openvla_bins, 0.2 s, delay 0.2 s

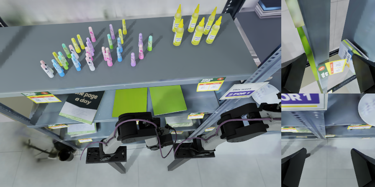R 555 86 761, -2 -43 90, 100 -6 0, 87. L 20 166 1006, -8 -56 83, 5 83 56, 87. Camera 931, -1 -50 -87

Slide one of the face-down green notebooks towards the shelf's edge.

128 128 128 128 128 128 255 128 127 127 129 128 127 255
